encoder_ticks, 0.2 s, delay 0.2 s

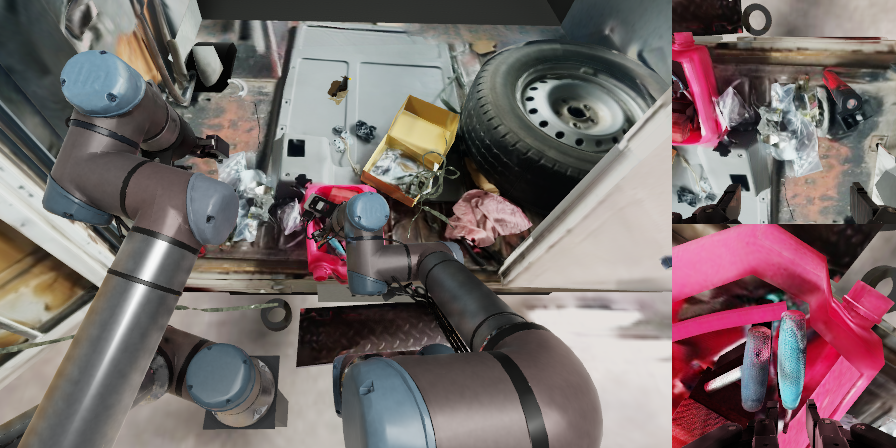R joints 94 -102 146 -158 -77 -24, 378 8 98, 40 25 -88, -52 85 0, 25. L joints 72 -126 113 -101 -82 -15, 370 268 385, 45 0 -89, 1 100 0, 87. Camera -118 11 930, 53 -2 -85, -1 -100 2
3114,882,3708,250,1169,1771,25,2862,610,3331,894,1118,1874,87

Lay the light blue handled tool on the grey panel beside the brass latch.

3122,917,3709,212,1166,1777,25,2862,610,3331,894,1118,1874,87
